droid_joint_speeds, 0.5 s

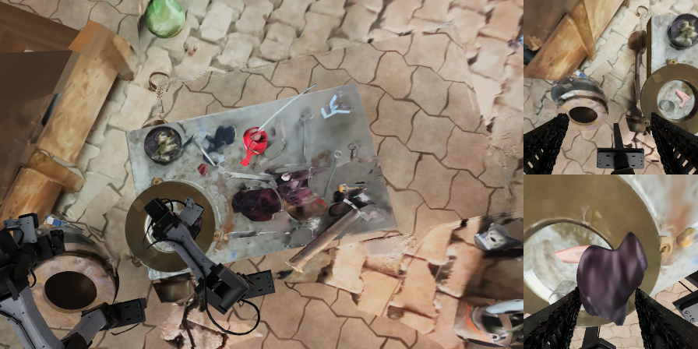R joints 33 93 67 -65 1 74, 232 -79 93, 0 -2 -100, -66 -75 1, 62. L joints 13 78 98 -84 5 11, 277 281 306, 45 2 -89, 1 -100 -2, 94. Camera 117 -317 1457, 18 -4 -98, -21 -98 0

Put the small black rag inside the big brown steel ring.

[0.14, 0.24, 0.08, 0.15, 0.00, 0.03, 0.77, 0.00, 0.00, 0.00, 0.00, 0.00, 0.00, 0.00]
